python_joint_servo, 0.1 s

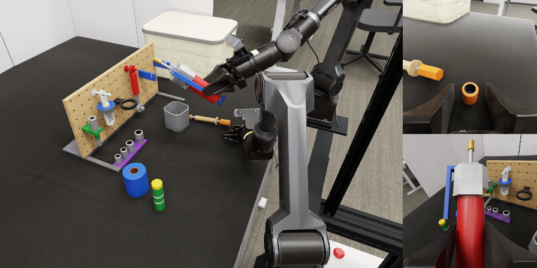R joints 58 82 -44 56 -18 -36, 283 8 250, 71 60 -36, 56 -80 -23, 38. L joints -64 133 -53 0 -52 0, 207 -157 16, 37 -83 -41, -91 -41 1, 43. Camera 50 620 639, 29 -71 -64, -93 -38 1
right.servo_j([1.015, 1.438, -0.770, 0.984, -0.320, -0.625])
right.gripper.move(0.038)
left.servo_j([-1.117, 2.319, -0.918, -0.002, -0.899, 0.004])
left.gripper.move(0.043)

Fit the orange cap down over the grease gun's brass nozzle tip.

right.gripper.move(0.000)
left.servo_j([-1.117, 2.319, -0.919, -0.002, -0.897, 0.004])
left.gripper.move(0.039)
